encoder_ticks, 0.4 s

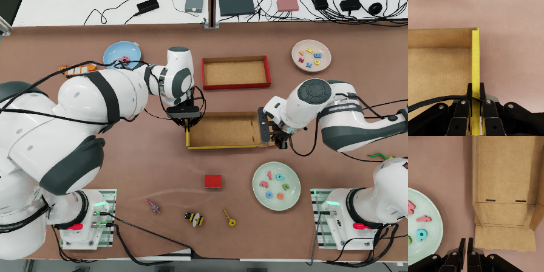R joints 123 -53 -76 -152 -60 115 0, 248 -235 147, -1 -1 -100, 100 4 -1, 7. L joints 108 -33 -148 -111 -38 113 159, 324 116 68, -46 0 -89, -2 100 1, 10. Camera -12 26 938, 33 2 -94, -1 -100 -2
3447,1447,1184,316,1363,3352,2052,7,3273,1676,364,780,1618,3335,3857,10

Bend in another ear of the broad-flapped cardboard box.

3441,1446,1186,311,1360,3354,2056,8,3298,1640,350,821,1591,3314,3865,0
